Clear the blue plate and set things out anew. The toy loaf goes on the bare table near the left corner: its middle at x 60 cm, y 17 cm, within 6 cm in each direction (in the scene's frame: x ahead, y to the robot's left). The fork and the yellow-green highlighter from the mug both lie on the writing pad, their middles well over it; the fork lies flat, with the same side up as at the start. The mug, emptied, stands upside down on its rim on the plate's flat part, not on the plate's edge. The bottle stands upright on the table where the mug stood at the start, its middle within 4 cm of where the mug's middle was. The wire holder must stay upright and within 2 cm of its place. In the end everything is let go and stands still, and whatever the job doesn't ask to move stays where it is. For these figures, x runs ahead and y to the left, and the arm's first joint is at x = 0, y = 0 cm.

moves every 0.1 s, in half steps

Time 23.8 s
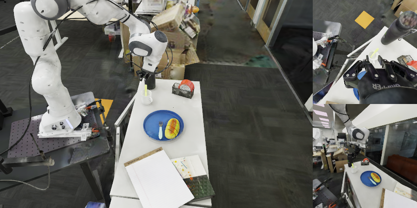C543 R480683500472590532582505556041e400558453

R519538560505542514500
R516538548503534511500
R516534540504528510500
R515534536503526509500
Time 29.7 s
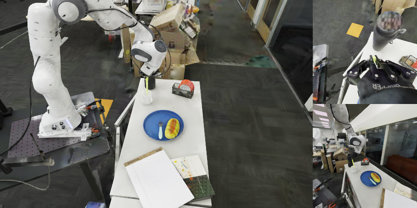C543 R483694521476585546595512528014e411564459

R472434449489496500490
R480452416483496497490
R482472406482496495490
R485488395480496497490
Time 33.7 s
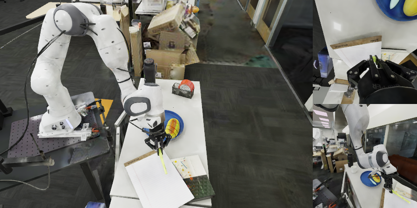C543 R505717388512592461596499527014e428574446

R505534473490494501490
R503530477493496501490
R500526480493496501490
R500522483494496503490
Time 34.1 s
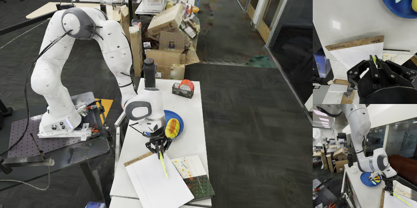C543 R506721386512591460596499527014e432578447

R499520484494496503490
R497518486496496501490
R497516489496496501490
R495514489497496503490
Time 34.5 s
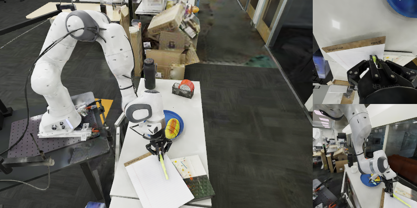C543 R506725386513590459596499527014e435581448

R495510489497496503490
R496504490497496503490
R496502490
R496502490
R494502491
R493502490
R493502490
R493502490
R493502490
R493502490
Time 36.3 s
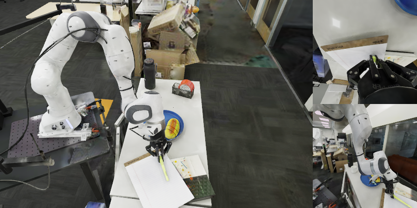C543 R506725385513590458596500529014e435582448

R500484500500500500522
R500468503500500500513
R500448514503500500507
R500432525504502501500
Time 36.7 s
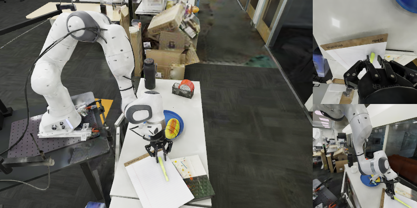C543 R506723384513590458596499528039e434581448

R495434558511508503500
R489444586520510506500
R484458607525514506500
R480470617528514506500
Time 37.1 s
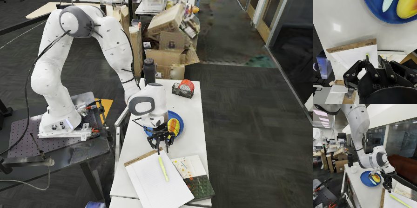C543 R508718394511592462597498523040e430576447

R477476614530514508500
R476480610530514508500
R476482610530514508500
R477480609530514508500
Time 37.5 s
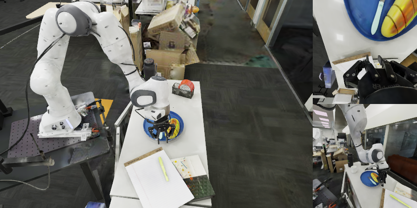C543 R508718409507596473599497514040e427573447

R477480609530514508500
R477480609530514508500
R477478609528514506500
R480478606528512506500
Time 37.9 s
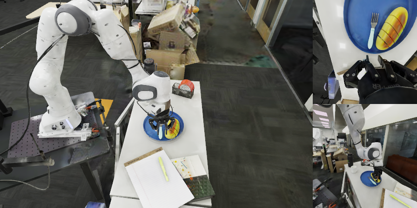C543 R508719424504599484600497506040e425572447

R480478578523508506500
R481486569520508506500
R481490558518506505500
R482494556517506506500
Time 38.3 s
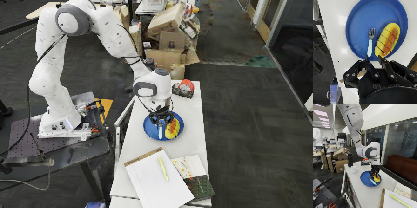C543 R507719434503600491600497501040e425571448

R482496553517504506500
R484498546514504506500
R485498539514504506500
R487496530511502506500
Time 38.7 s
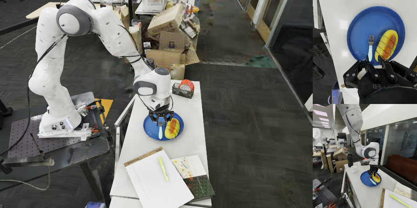C543 R507720439502600496600498498040e425571448

R488502522510500504500
R488506517510500504500
R488510517508498503500
R491514517508498503500
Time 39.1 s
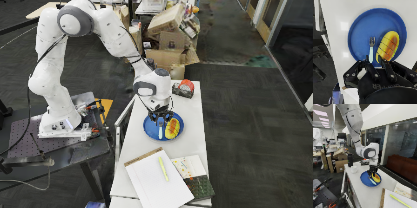C543 R506721440501600497600499497040e425572448

R494510517507498502500
R498504516507498502500
R500500514507498502500
R501496513506498500500
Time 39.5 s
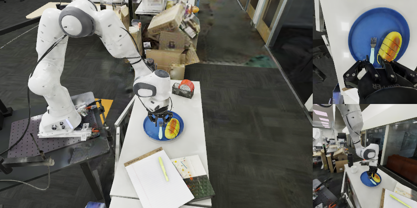C543 R505723440500600497600500497040e426573448

R501494513506498500500
R501494513506498500500
R501494513506498500500
R501494513506498500500
R501494513506498500500
R501494510
R500494506
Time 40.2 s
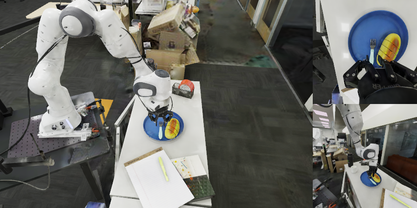C543 R506723442500600499600500497040e426573448

R499496501
R497496500
R496496501
R496496501
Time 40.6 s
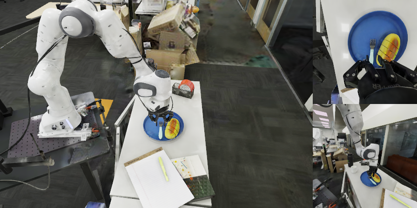C543 R506723442500600500600500498040e427573448

R496496501
R496496501
R496496501
R494514506
R494532508
R493552507
R494568506
R500566500
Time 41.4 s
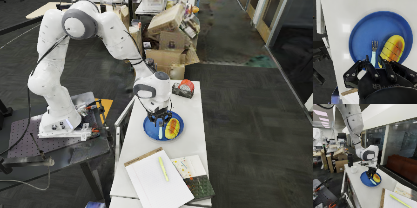C543 R504727443499600500600501498040e428575448

R506560497
R511548497
R514538497
R514532497
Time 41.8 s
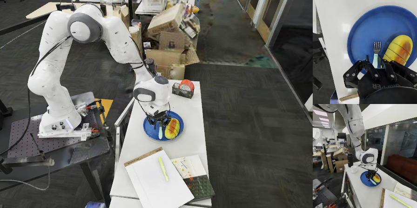C543 R503733443498600500600502497040e432578448

R513530496
R513526496500500497460
R511522497500500497460
R511520497500500497463
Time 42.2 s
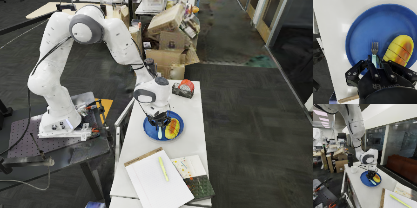C543 R504734443499600500600501497022e433579448

R506520497500500497474
R506520497500500497484
R506520497500500497484
R503506497499500499484
R500490497
R492450489499498499490
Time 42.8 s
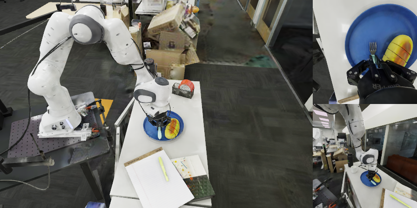C543 R504734443499600500600501497016e433579448

R482412479
R477408450499492499490
R469420425499490499490
R463442410497488500490
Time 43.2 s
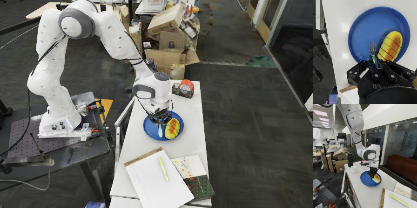C543 R505724439500600501600500499016e427573446

R463468399499486501490
R465482398499486501490
R470490401499484501490
R473490401497484503490
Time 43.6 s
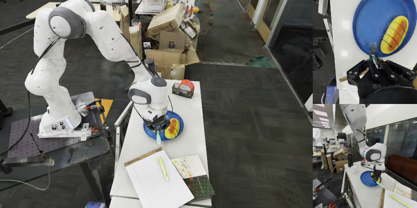C543 R502720422500600501600500506016e423570440

R476490403497484503490
R479488404497484500490
R482486404497484500490
R484486401497484500490
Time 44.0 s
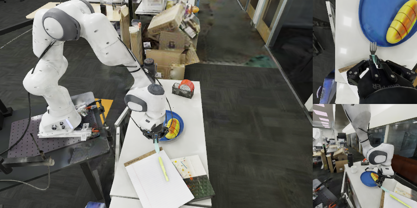C543 R499719408500600501599500513016e422570435

R487486401499486501490
R487488401499486501490
R489488399499486501490
R489492399499486501490
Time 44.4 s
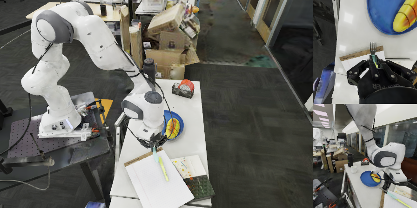C543 R497717394501600501598499520016e421570429

R489494399499484501490
R492500399497484503490
R493504401497486503490
R497510428497490503490
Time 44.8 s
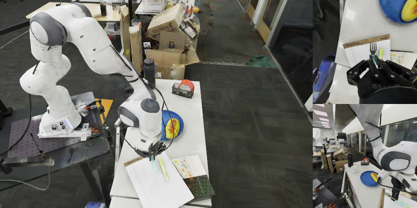C543 R495714380501600501596499527016e420570425

R501524438497490503490
R502536448499492501490
R502538456499492501490
R503544463
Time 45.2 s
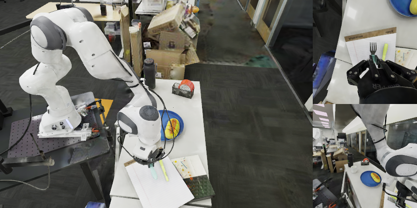C543 R493717373500600501595500530016e421573421

R506546472
R509544480
R512540483
R512536486
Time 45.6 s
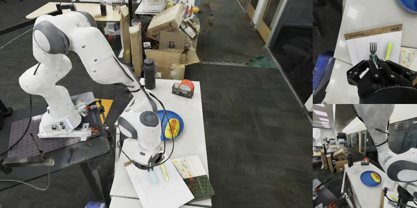C543 R493721371499600501595500531016e423575420

R513534487
R513532487
R511534489
R511530489
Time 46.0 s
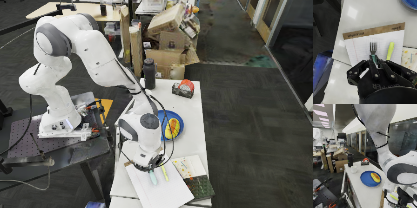C543 R493724371499600502595500531016e425577419

R509526489
R509520489
R510516490
R510514490
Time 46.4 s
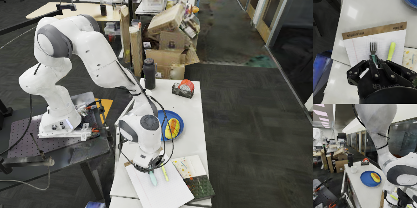C543 R493725371499600501595500531016e425577418

R510514490
R510514490
R510514490
R507514490
R504510493
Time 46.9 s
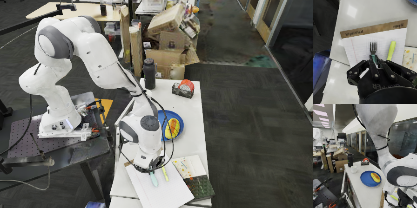C543 R494726370500600501595500531016e426578418

R503506497
R501506499
R501506499
R501506499
R500506500
R500506500
R499506499
R499506499
R499506499
R500506500
R500506500
R500506500
R500506500
R499506499
R500506500
R499504499499500501521
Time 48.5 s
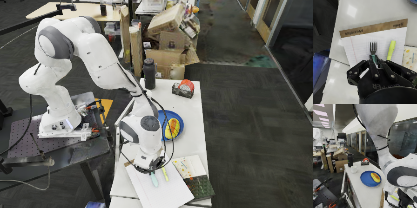C543 R494726369500600500595500531016e426579418

R499504499499500501521
R500488500499500501520
R497472500500500503511
R496452510499498501540
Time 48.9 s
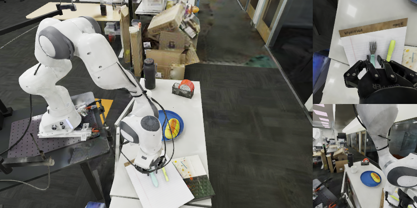C543 R495726369501600500595499531038e426578418

R493434521500496503540
R487430552500490503540
R478432580500484503540
R469440600499480504530
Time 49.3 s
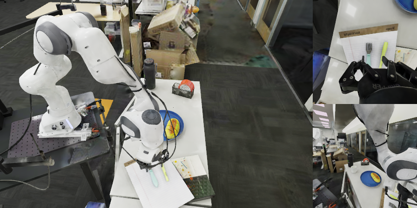C543 R497720374502600500594498535074e424575421

R462450613497478503520
R459456613497478503510
R459460610496480501500
R460462605494480500500
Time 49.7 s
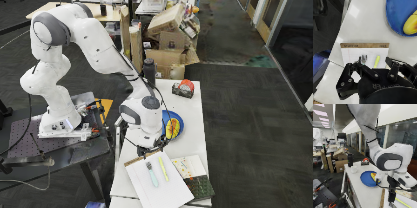C543 R496717387501600500589499545089e420570426

R462462604493480498500
R463464606493482498500
R463464606493482498500
R463464606494484497500
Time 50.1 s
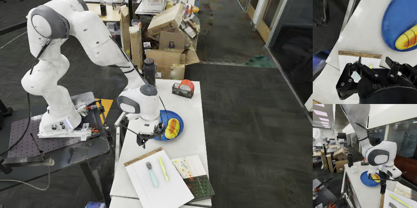C543 R494715404502600499583499556089e416566433

R465464604493484496500
R465464601492484494500
R465466601492482494500
R465466601493482493500
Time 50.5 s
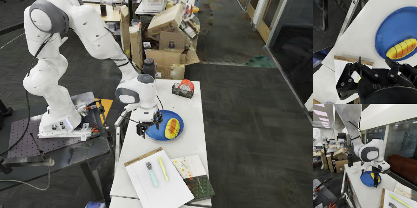C543 R493713417505600497577499564089e413564437

R465468601493482493500
R465468601493482490500
R466468600493482490500
R466468600492482489500
